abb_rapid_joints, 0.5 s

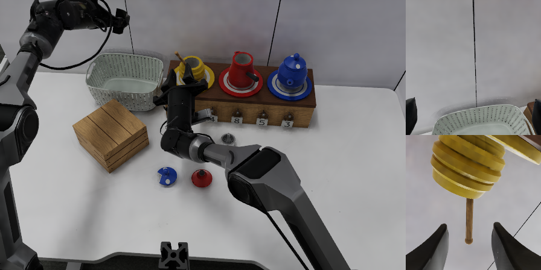R joints 48 145 -106 54 -55 110, 535 62 181, 99 10 6, -6 89 -44, 37. L joints 1 117 -114 -13 36 20, 597 249 298, 81 -17 -56, -24 -97 -5, 99. Camera -205 -59 891, 61 5 -79, 9 -100 0
T_ROB_R: MoveAbsJ [48.2,144.7,-105.6,53.8,-55.4,110.0], vmax, fine, tool0;
T_ROB_R: g_MoveTo 37.3;
T_ROB_L: MoveAbsJ [0.9,116.8,-114.4,-13.4,35.5,19.9], vmax, fine, tool0;
T_ROB_L: g_MoveTo 99.2;

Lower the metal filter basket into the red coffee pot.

T_ROB_R: MoveAbsJ [48.9,133.1,-86.7,47.4,-51.0,83.5], vmax, fine, tool0;
T_ROB_R: g_MoveTo 38.1;
T_ROB_L: g_MoveTo 99.8;
